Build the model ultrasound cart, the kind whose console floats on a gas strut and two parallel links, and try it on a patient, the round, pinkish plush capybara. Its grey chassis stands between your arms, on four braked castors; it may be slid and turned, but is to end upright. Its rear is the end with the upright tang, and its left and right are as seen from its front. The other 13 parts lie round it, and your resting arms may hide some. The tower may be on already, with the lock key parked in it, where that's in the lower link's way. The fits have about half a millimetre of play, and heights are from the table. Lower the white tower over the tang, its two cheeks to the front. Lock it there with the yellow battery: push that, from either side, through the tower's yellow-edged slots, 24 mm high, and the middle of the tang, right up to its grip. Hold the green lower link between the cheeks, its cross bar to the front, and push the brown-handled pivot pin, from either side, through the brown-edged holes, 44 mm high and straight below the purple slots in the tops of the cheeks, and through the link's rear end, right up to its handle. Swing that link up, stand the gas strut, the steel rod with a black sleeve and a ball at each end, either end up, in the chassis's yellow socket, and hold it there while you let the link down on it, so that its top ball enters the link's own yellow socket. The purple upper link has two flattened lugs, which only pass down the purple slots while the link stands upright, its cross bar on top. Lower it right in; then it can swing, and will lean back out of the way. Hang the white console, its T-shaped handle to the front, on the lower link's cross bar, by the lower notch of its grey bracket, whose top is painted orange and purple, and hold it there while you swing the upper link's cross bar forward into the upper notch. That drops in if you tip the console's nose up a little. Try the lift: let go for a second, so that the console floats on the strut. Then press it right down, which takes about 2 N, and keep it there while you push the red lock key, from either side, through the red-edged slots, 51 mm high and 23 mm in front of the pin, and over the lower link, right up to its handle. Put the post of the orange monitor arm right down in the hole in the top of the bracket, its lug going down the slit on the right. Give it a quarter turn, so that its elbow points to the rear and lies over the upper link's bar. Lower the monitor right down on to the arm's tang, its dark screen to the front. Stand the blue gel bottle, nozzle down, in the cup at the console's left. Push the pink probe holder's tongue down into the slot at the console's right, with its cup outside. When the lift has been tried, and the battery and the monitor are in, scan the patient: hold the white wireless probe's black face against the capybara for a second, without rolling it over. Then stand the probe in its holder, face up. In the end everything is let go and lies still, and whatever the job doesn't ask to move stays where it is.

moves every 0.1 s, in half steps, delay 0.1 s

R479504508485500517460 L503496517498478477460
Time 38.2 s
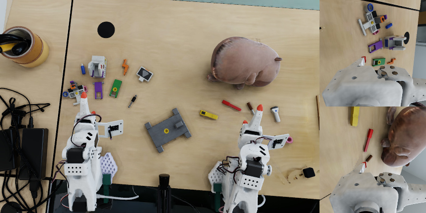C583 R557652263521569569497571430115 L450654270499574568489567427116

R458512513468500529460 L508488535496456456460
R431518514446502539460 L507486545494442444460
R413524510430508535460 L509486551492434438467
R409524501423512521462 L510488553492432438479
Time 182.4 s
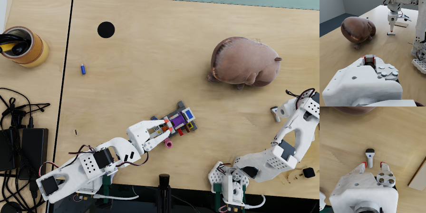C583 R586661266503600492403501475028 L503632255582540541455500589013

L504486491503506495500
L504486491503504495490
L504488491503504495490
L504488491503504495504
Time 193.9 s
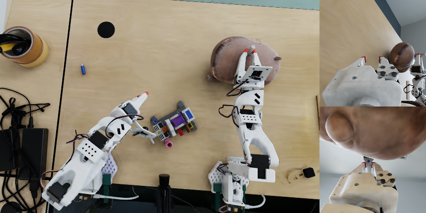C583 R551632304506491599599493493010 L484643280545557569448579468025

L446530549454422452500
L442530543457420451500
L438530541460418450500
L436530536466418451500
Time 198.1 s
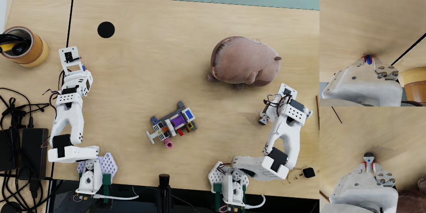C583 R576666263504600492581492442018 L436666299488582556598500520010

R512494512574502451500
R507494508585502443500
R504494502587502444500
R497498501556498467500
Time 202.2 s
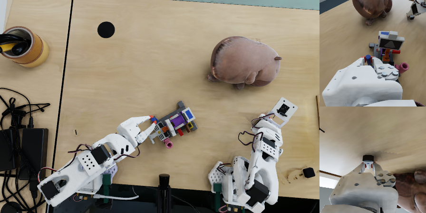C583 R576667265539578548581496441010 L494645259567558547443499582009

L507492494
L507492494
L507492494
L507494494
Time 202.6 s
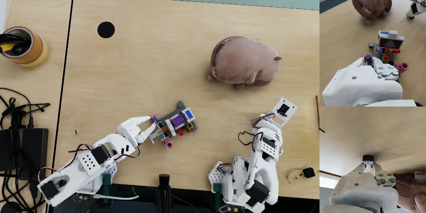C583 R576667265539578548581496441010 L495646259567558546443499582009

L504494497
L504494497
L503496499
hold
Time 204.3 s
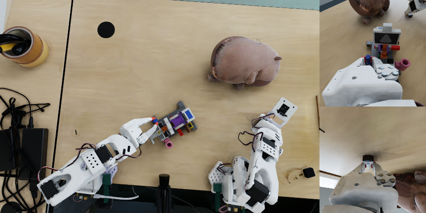C583 R576667265539578548581496441010 L495650259570554547445499583009

L496508498
L496510498
L496510498
L496508498
L498508499
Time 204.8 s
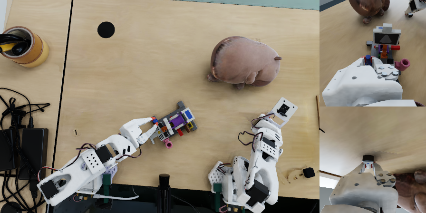C583 R576667265539578548581496441010 L495650259570555547445499583009

L500504500
L498504499
L498504499
hold
L496492503501498498500
L494482504504496497500
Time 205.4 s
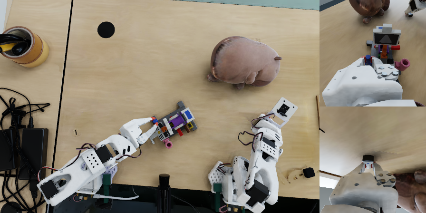C583 R576667265539578548581496441010 L495651258569555547445499583009

L496490505
L498500504503498499500
L498506504
L498506504500498500500
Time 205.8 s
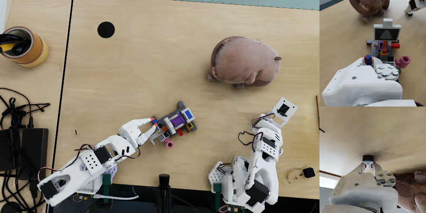C583 R576667265539578548581496441010 L495651258570555547445499583009

L499508502
L501510503
L500506504
L498502504
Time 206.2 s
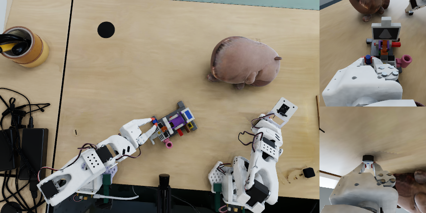C583 R576667265539578548581496441010 L495653258570554547445499583009

hold
hold
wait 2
L497492505503498499512
L498484510505496498512
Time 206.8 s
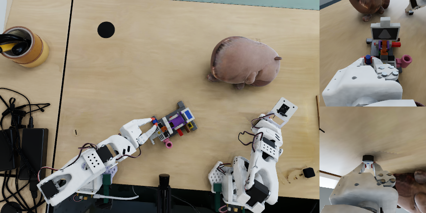C583 R576667265539578548581496441010 L495653258569555547445499583011

L498484508504496495509
L501484507505498494500
L495472502504498495500
L486458496504498495500
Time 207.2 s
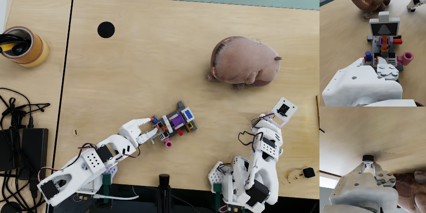C583 R576667265539578548581496441010 L493654258566559546444498583020

L485448495506498492500
L487442494510498489500
L494458499509498491500
L500470504507498490500
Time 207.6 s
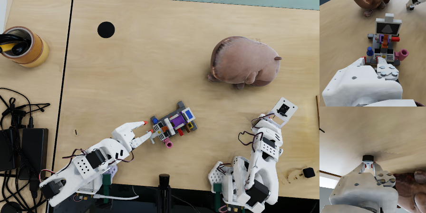C583 R576667265539578548581496441010 L490649256566560546444498583020

L502478505506498492500
L502480505506500492500
L500480504506498492500
L500480504506498492500
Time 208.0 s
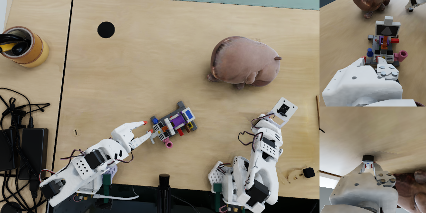C583 R576667265539578548581496441010 L490648256567559546444498583020

L501486503504500495500
L501492503
L502494501
hold
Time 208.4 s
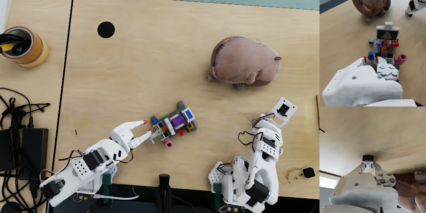C583 R576667265539578548581496441010 L490646256568556548444498583020

hold
hold
hold
R487464505506504505491 L481500526496482505500
R474426508514508509491 L463498551492464512500
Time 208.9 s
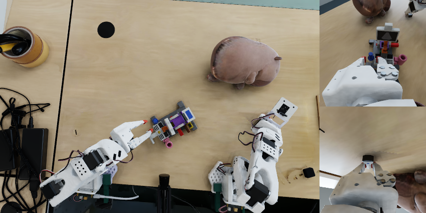C583 R574666264537582545579498439010 L489645259566555552439498579020

R444402511532516522504 L432494569483442516500
R417392511545520537500 L409488581481428517500
R398400505545522555490 L398486569478426514500
R389408500544522570491 L395490552477430511500
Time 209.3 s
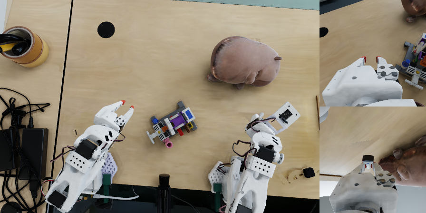C583 R559648265523578558563534430010 L472643274529569567410497542020

R383428495534520587504 L411492533481444507500
R378442491525516601500 L431494520485458504500
R386452470504514604490 L465498508493478501500
R393456451489508608491 L491500500497494501500
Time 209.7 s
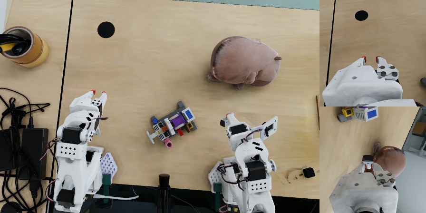C583 R534637262481571567509570429010 L457641279506576565401496513020

R396474444468506604504
R397492442455500600500
R408514447451500581490
R421534451448498564491
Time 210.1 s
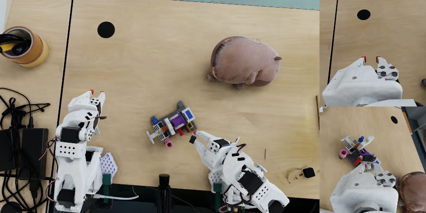C583 R513636250438561549465534413010 L457641279506576565401496513020

R442532464458498542504
R461524470470498526500
R478514490485502513490
R492512507497504505491
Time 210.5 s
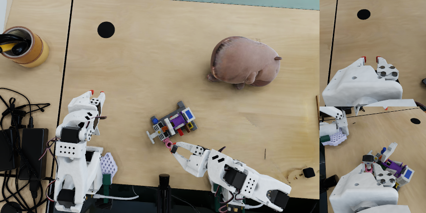C583 R504642245425556536460505408010 L457641279506576564401496513020

R498504508501504503504
hold
R497492501502500505490
R497492501
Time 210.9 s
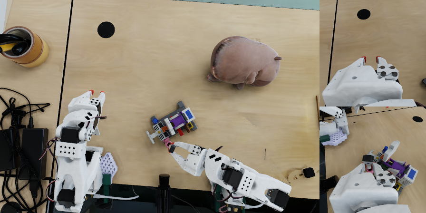C583 R504644245425556536460505408010 L457641279505576564401496513020

R497492501500500504504
R497494501
R500496500501500503490
hold
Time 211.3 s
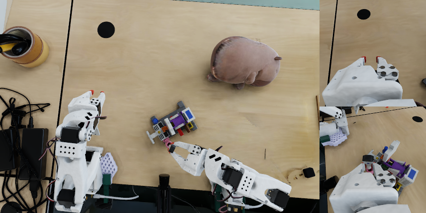C583 R504644245425556536460505409010 L457641279505576564401496513020

R499500502
R497504501501500503491
R497506501501500503504
R500512500
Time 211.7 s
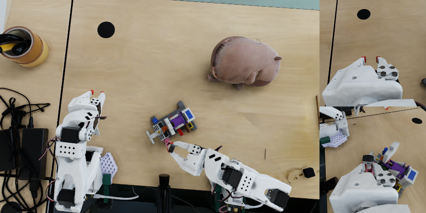C583 R504644246425555536460505409010 L457641279505576564401496513020

R500514500498502499490
R499514502
R499512502502500501504
R501516503
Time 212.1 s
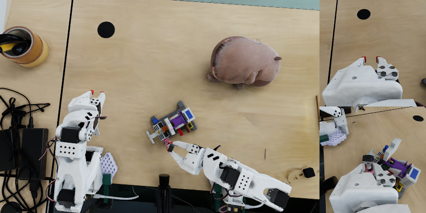C583 R503647246425555536459504409010 L457641279505576564401496513020

R501510503500500500490
R500508500
R501510503500500500504
R501516503499502497490
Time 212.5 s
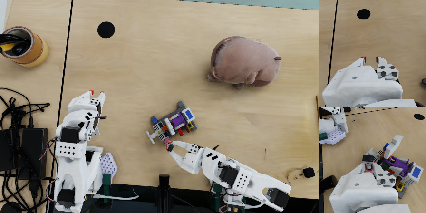C583 R503648246425555536459504409010 L457641279505576564401496513020

R502510501
R502504501500500500504
R502502501500500500490
R502504501
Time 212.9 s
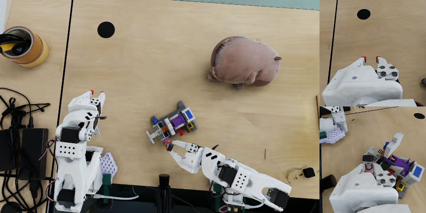C583 R503649246425555536459504409010 L457641279505576564401496513020

R502504501498500499504
hold
R500502500500500500490
hold
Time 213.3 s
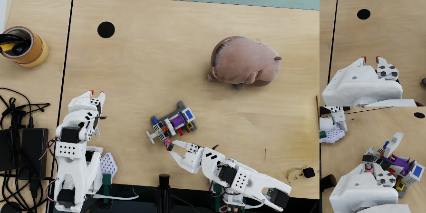C583 R503650246425555536459504409010 L457641279505576564401496513020

hold
R500500500500500500504
R499502493498496499516
R497502488497494501516
